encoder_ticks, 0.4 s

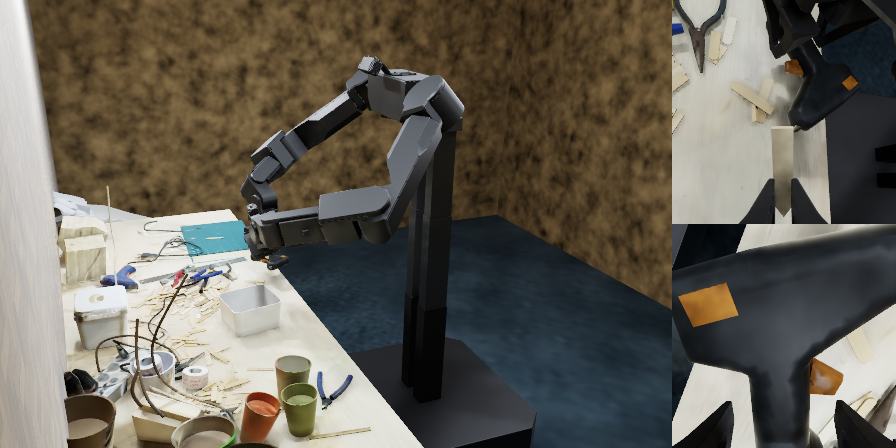R joints -51 20 76 -74 -22 62 54, 522 -59 63, 7 8 -99, 86 50 10, 52. L joints 48 -31 -64 66 63 -57 -45, 546 89 135, -12 -69 -72, -97 -7 23, 8. Torso joints 40. Base. Camera 889 1646 795, -31 -89 -34, -94 33 0
1465,2270,2912,1201,1795,2754,2664,52,2595,1691,1322,2796,2763,1402,1536,8,40,0,0,2048

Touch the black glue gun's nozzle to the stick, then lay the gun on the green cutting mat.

1447,2299,2908,1147,1931,2774,2508,11,2595,1704,1322,2795,2760,1412,1536,4,40,0,0,2048
